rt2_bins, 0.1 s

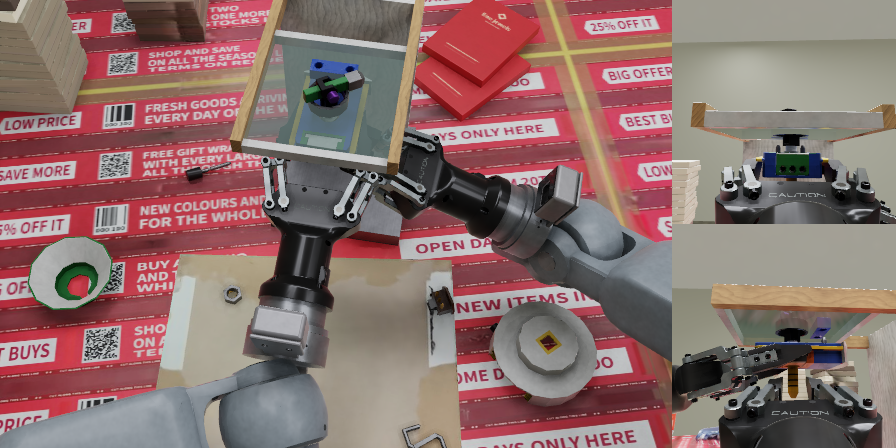R 579 -20 249, 33 88 35, 93 -36 0, 27. L 583 -21 278, 92 -27 27, -28 -96 0, 65. Camera 126 24 840, 51 -6 -86, -11 -99 0

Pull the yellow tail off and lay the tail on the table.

0 128 128 128 128 128 128 255 128 128 128 128 128 128 130
